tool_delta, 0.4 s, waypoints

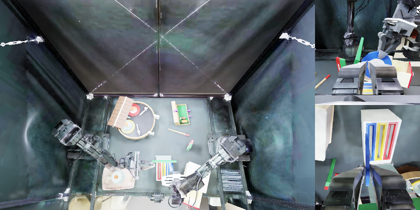R 83 1021 31, -10 95 31, -99 -11 0, 5. L -29 986 75, 100 9 1, 1 0 -100, 0. Camera 1245, 0 91 42, 100 0 0

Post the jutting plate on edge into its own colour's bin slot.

R500511511501499500495 L500500500500500500500
